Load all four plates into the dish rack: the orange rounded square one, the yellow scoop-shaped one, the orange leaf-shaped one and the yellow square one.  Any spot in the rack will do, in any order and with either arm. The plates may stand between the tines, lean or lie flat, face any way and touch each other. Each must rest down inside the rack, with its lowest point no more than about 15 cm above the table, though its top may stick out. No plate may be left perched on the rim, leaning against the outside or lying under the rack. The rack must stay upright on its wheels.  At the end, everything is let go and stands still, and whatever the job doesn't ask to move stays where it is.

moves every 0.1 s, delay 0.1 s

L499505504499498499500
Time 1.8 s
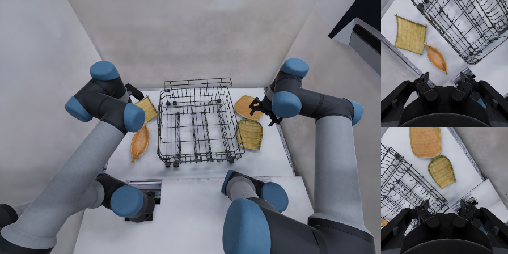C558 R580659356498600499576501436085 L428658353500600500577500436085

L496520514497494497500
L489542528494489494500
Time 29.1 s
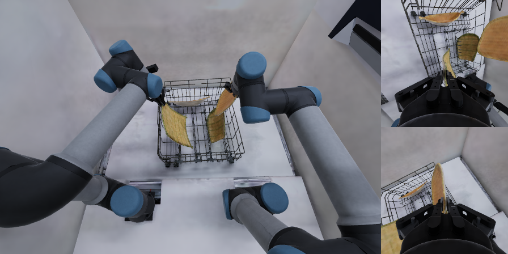C558 R546640374512588545593506464009 L461654377540591488591459489009

R449537456497474496491
R477518478499488498491
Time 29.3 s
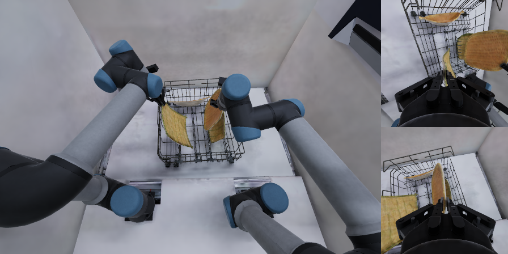C558 R532649364505589545599502486009 L461654377540591488591459489009

R494506494499497500491
hold
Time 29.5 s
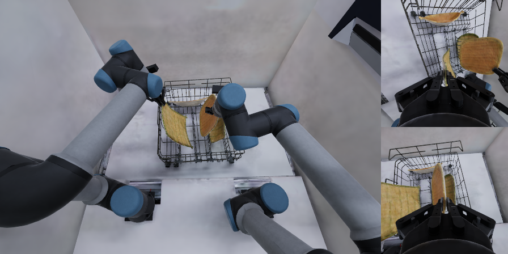C558 R529652361503589545600501492009 L462654377540591488591459489009

hold
hold
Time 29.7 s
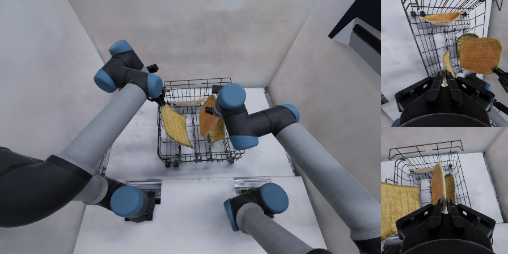C558 R529652360502590544600501493009 L462654377540591488591459489009

hold
R499506501500500499491 L501506500500501501491
R497511502499500498491 L503512499500502501491
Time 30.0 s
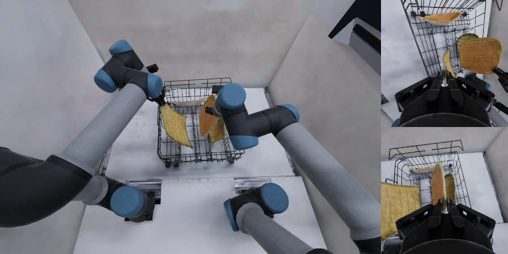C558 R528652360503590544600501493009 L462654377540591488591459489009

R495514503 L505516499500503501491
R495514503499499498491 L505517498
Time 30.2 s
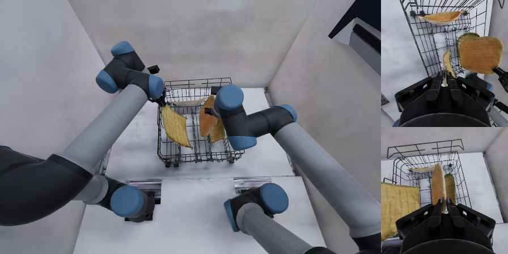C558 R528654361504590544600500493009 L462656377539591488591460487009

R496513503 L505517498500503501491
R496513502499499498491 L505517498
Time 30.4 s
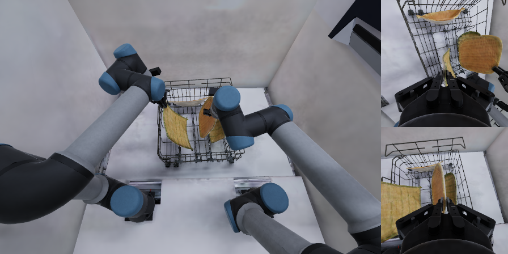C558 R527656361504590544600499493009 L463658377538591487591460486009

R496513502 L505517498499503501491
R496514502499499498491 L505518498
